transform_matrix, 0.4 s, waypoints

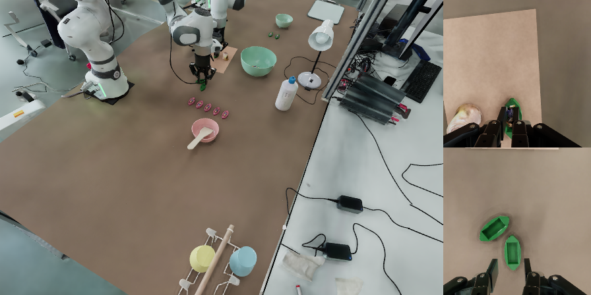R 371 -276 49, 0 0 -100, 98 19 0, 37. L 305 8 25, -1 -1 -100, -100 -4 1, 11. Camera 861 -1142 883, -21 53 -82, 89 45 6
right matrix: -0.189 0.982 -0.003 0.371 0.982 0.189 0.000 -0.276 0.000 -0.003 -1.000 0.049; gripper: 0.037
left matrix: 0.040 -0.999 -0.011 0.305 -0.999 -0.040 -0.005 0.008 0.005 0.011 -1.000 0.025; gripper: 0.011

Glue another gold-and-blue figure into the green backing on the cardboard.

right matrix: -0.189 0.982 -0.003 0.371 0.982 0.189 0.000 -0.276 0.001 -0.003 -1.000 0.049
left matrix: 0.038 -0.999 -0.007 0.303 -0.999 -0.038 -0.003 0.013 0.002 0.007 -1.000 0.031; gripper: 0.000
